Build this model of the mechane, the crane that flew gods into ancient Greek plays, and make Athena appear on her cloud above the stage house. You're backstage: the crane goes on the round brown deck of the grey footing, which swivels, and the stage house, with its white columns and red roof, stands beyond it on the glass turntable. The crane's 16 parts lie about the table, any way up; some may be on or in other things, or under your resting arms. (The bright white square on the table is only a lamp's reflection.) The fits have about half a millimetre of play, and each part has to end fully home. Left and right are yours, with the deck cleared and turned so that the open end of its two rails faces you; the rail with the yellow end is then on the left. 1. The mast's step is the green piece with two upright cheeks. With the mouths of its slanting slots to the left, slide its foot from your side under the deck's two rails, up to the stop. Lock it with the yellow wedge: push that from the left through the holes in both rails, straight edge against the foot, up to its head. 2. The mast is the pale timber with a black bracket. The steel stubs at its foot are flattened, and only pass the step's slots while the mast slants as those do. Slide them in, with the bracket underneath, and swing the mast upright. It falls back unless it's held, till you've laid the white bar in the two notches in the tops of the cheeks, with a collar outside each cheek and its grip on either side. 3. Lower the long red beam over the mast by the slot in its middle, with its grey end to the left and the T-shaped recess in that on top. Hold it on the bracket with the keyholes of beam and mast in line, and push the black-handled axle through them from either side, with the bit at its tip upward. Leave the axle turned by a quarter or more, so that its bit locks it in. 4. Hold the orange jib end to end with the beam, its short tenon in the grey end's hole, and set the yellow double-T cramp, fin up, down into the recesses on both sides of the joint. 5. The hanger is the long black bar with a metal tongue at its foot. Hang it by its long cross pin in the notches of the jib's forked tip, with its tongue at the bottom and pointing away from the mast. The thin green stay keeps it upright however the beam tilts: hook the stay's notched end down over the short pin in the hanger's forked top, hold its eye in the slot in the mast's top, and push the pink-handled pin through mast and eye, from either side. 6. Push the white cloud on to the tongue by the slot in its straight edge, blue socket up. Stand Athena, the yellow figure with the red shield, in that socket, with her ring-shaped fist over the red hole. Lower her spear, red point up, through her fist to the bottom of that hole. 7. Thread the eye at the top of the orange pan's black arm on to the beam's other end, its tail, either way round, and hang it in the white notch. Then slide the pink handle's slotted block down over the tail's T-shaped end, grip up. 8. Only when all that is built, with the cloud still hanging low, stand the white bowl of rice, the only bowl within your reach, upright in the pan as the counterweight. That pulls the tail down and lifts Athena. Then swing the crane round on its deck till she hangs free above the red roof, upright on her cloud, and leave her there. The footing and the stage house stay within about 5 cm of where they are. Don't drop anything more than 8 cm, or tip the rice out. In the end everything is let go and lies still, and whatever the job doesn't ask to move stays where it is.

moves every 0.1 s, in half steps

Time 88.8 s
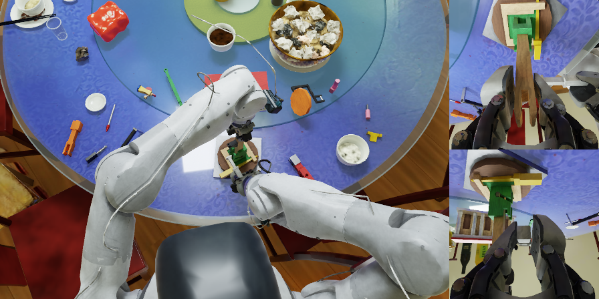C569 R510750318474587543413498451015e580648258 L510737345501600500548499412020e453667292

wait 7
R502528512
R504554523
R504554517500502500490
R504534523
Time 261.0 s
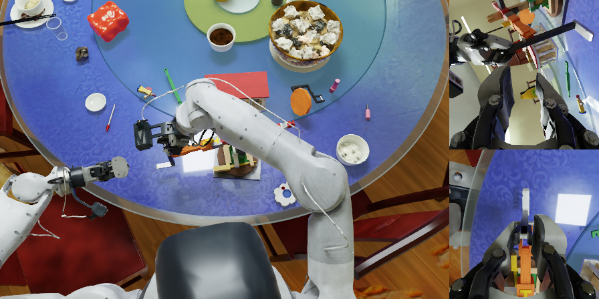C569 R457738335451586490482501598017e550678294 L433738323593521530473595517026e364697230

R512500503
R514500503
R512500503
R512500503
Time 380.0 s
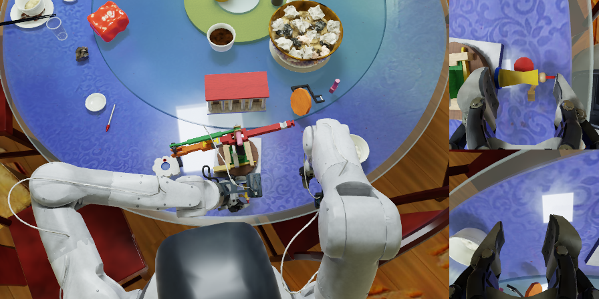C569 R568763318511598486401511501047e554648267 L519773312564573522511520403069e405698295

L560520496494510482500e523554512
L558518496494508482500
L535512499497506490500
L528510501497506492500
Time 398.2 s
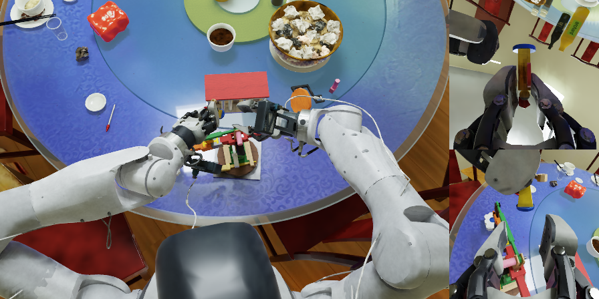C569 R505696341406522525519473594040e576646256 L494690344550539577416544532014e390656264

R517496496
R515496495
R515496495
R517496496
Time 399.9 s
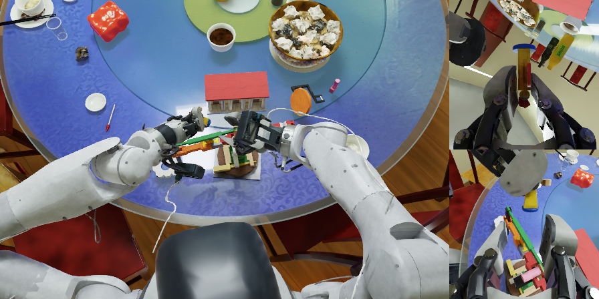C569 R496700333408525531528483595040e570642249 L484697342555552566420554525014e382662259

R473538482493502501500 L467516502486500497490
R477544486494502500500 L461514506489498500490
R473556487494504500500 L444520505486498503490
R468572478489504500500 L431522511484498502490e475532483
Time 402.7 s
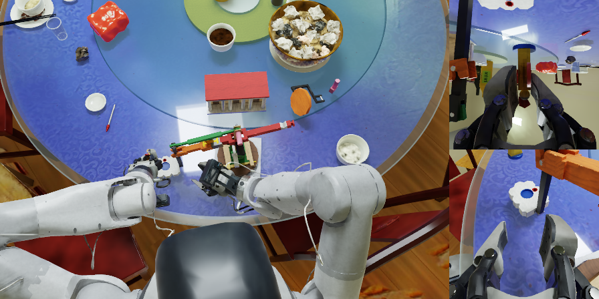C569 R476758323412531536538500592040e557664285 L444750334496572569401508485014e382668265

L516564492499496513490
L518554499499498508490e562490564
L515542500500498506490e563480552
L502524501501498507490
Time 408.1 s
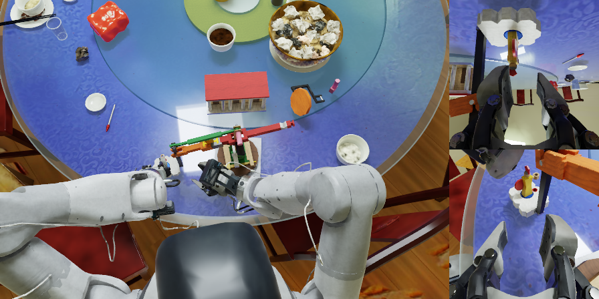C569 R476758323412531536538500592040e557664285 L446756329494585552401502486029e403648267

L431488543484502498500
L437504554498504499500
L441518545498504499500
L441522543497504501500
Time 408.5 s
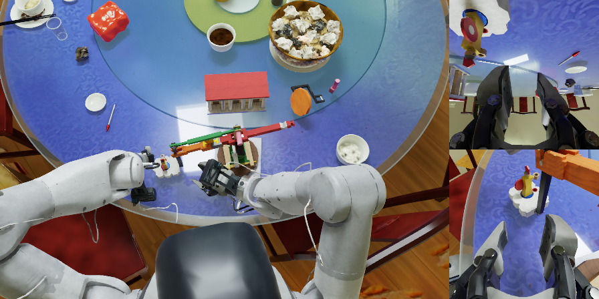C569 R476758323412531536538500592040e557664285 L435757339497587548400502491029e398649264

L441524545499506502500
L443526544500506500500
L443526544500506500500
L443526544499506502500
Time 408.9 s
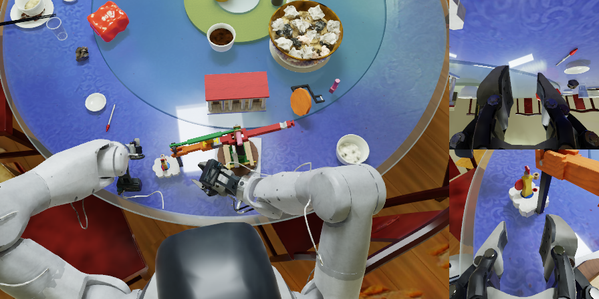C569 R476758323412531536538500592040e557664285 L424762348500587549400502498029e397652267

L443524544499506502500
L443524544499506502500
L441524545499506502500
L441524543499506502500
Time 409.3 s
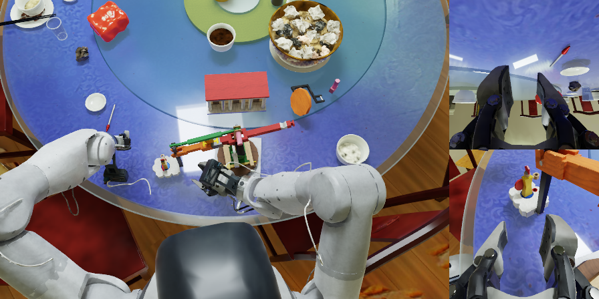C569 R476758323412531536538500592040e557664285 L414767357503588548400501504029e396657272

L441526545499506502500
L442526546499508502500
L445522540499506502500
L462514525
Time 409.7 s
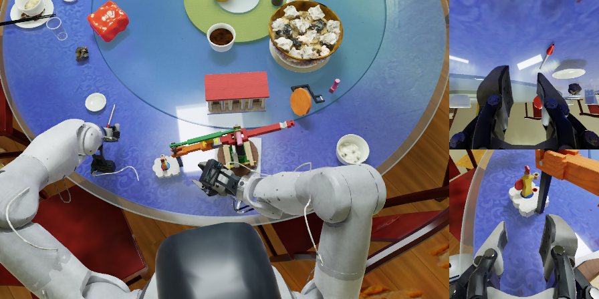C569 R476758323412531536538500592040e557664285 L405771365505588547400501509029e396663277

L470512520502502501500
L472512521502504501500
L472510521500504500500
L475508518
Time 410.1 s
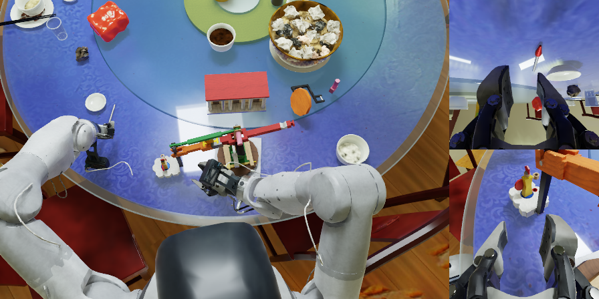C569 R476758323412531536538500592040e557664285 L400774368507588547401501512029e395666279

L481506516
L487506512501502503500
L489504511
L489502511
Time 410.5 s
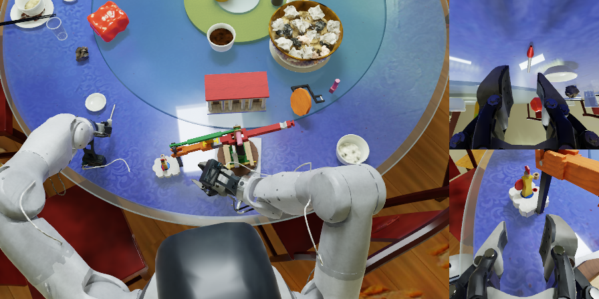C569 R476758323412531536538500592040e557664285 L398775371507588547401500513029e395668280

L489502511500502500500
L490502509
L491502507
L496500505
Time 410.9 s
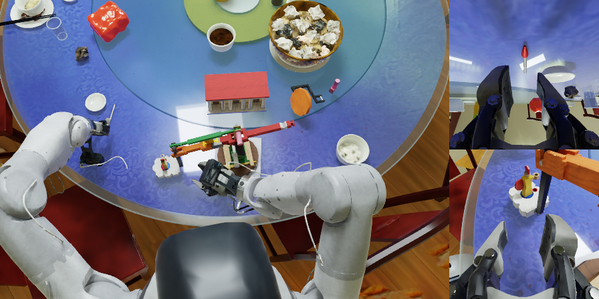C569 R476758323412531536538500592040e557664285 L396776372507588547401500514029e395670281

hold
hold
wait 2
L500504504
L500508504
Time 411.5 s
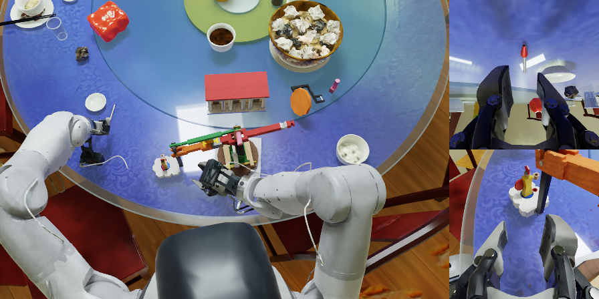C569 R476758323412531536538500592040e557664285 L396776372507588547401500514029e396670282

L500512504
L501510507
L501510507
L501510507
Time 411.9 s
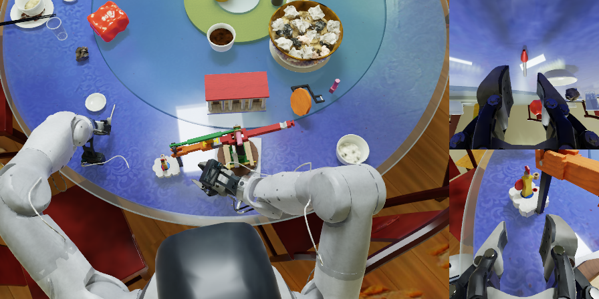C569 R476758323412531536538500592040e557664285 L396778373507588547401500514029e396672283

L501512507500502500500
L501510507
L501510509
L501510509
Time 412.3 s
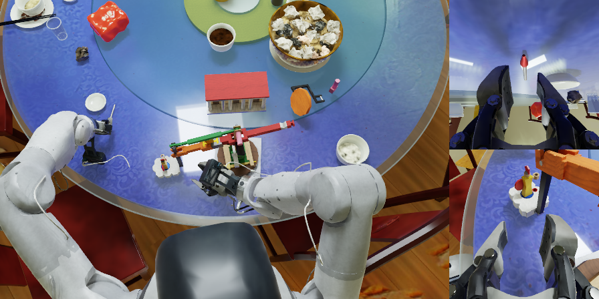C569 R476758323412531536538500592040e557664285 L396781375507588547401500515029e397674285

L501510507
L501510507
L501510507
L501510507
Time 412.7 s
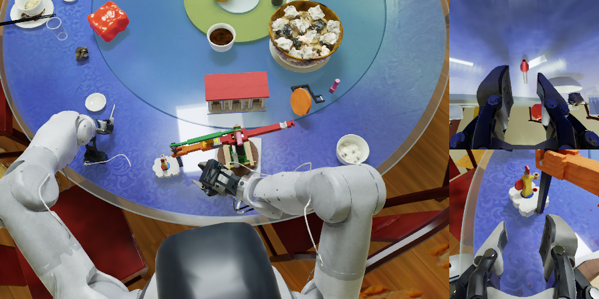C569 R476758323412531536538500592040e557664285 L396783376507588547401500515029e398676286

L501510507
L501508507
L500506504
L499504502
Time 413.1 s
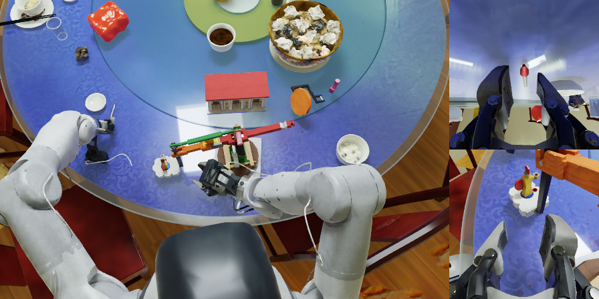C569 R476758323412531536538500592040e557664285 L397784377507588547401500515029e398678287

L499504502
L501504503
L502506501
L500500500
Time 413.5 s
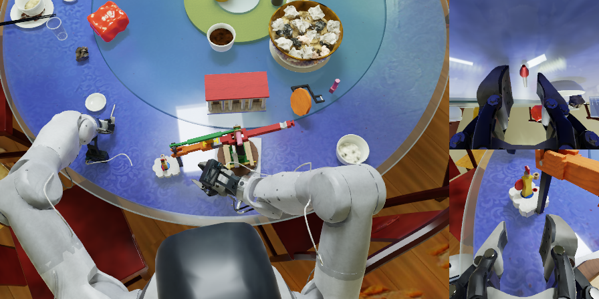C569 R476758323412531536538500592040e557664285 L397785378507588547401500515029e398678287

L500500500
hold
hold
L500500500500500500471
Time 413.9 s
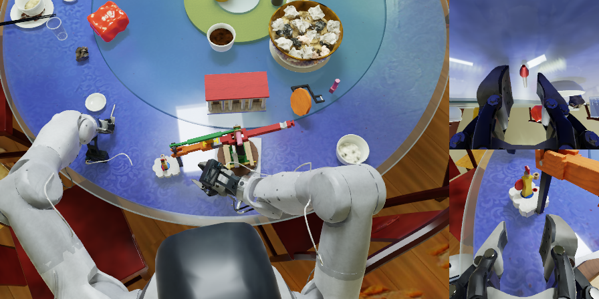C569 R476758323412531536538500592040e557664285 L397785378507588547401500515022e399678287

L500500500500500500471
L500500500500500500484
L500500500500500500491
L500500500500500500491
L500500500500500500491
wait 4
R478500480 L500480500
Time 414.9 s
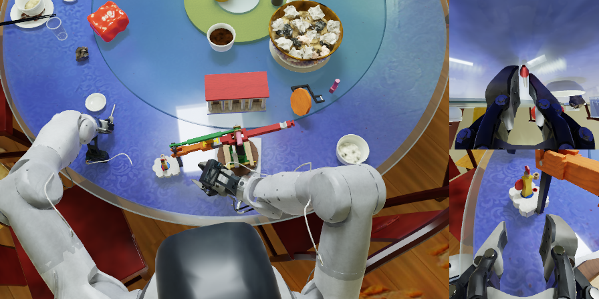C569 R476758323412531537539500592040e557664285 L397784377507588547401500516009e399678287

R457500458 L499460502
R459504453 L498460504
R459504453 L497460501
R451502450 L498456499
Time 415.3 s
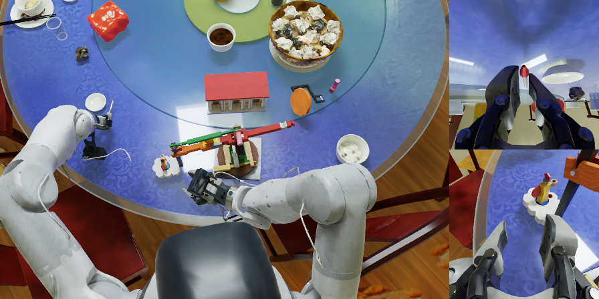C569 R467758316413531538539500592040e553665285 L397776378507588547401500516009e398674285

R457502452 L498460504
R481502473 L512474492493490491491
R497502492 L524482478483480482491
R500502496 L532478481480476479491
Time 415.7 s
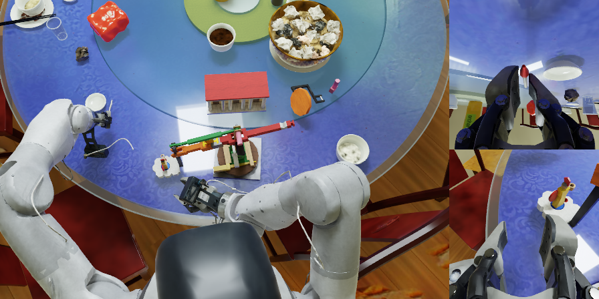C569 R463758311412531536538500592040e550665285 L400772375511591540401509505009e398670283

L534476481480476479491
L529476482482476480491
L529476482482476480491
L529476482480476479491
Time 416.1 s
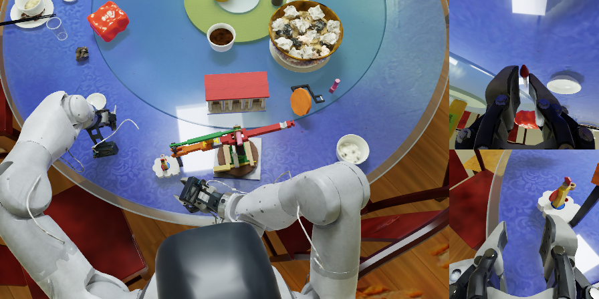C569 R463758311412531536538500592040e550665286 L407768370519594528404524485009e398670283

Re507504503 L531476482481476477491e487506495
Re507504503 L531478482482476480491e487506495
L532480481480476479491
L532480479481476477491
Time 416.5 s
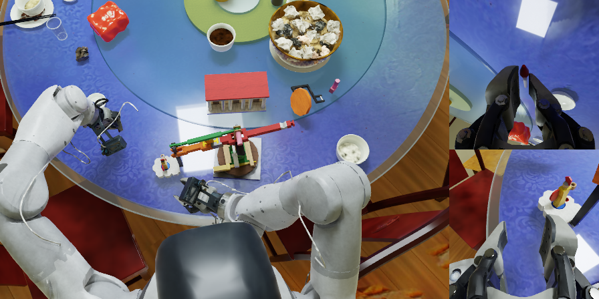C569 R463758311412531536538500592040e551665286 L414763365530594518413534464009e396670282

L528480479480476479491
L529480477480476479491
L531478482480476479491
L530480480480476479491
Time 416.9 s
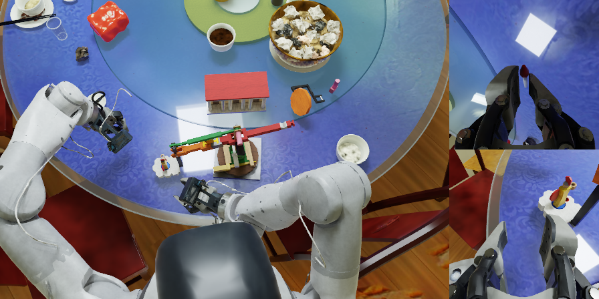C569 R463758311412531536538500592040e551665286 L421759361541590511428540444009e395671281

L530480480480476479491
L531480476479476478491
L532480479480476479491
L531480478480476479491
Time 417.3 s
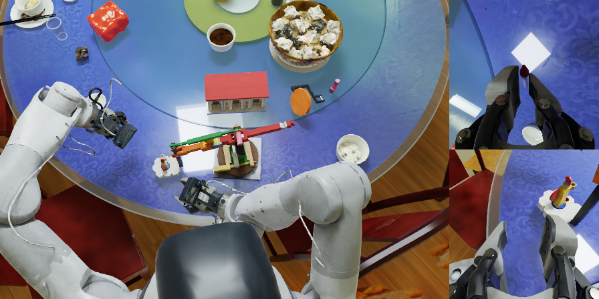C569 R463758311412531536538500592040e551665286 L427756356554584506446540426009e393671280

L531480478480476479491
L531480478480476479491
L531480476479478478491
L531480476479478478491
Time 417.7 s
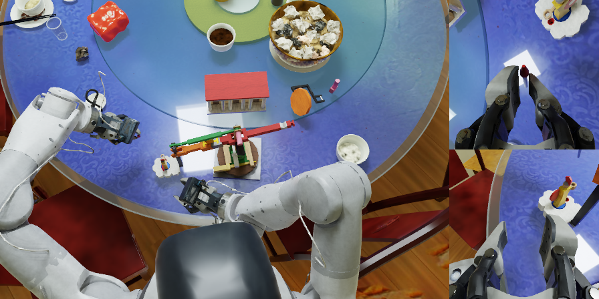C569 R463758311412531536538500592040e551665286 L434752351566575504467534412009e389671277

L531480478480476479491
L531478476480476479491
L532478474479476478491
L532480474479478478491
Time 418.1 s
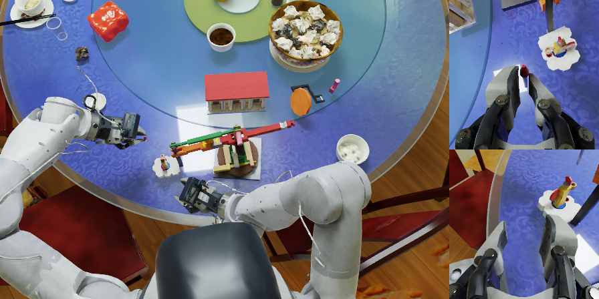C569 R463758311412531536538500592040e551665286 L441747347576565507489523403009e385671272

L530482475480478479491e494484482
L527484476482478482491e500478485
L520490478484482487491
L516492481487488490491
